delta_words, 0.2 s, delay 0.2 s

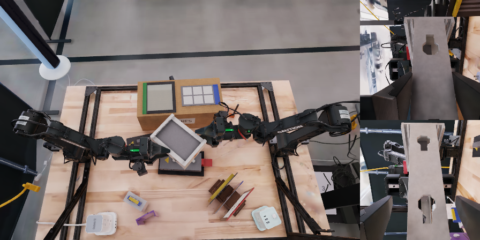R 63 806 303, -100 0 -7, 0 100 1, 64. L -52 809 237, 100 1 1, -1 100 0, 38. Camera 1034, 0 91 41, 100 1 0

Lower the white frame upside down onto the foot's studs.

R left 8 near 1 tipaway 0 open 1 L tipaway 0 close 38
